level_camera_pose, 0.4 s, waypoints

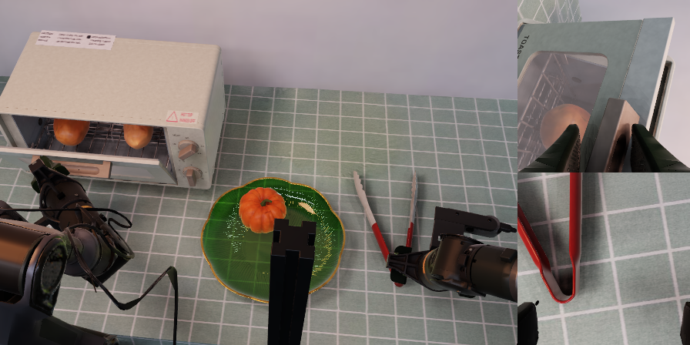R 268 846 411, 10 92 37, 97 -1 -24, 72. L -338 763 552, -54 22 81, -30 -95 6, 26. Camera 926, 0 81 58, 100 0 0
R567711353510592537597499476072 L415691388446522581470405506026

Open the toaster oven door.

R567711353509592537597500476071 L414693386444524579464407503020
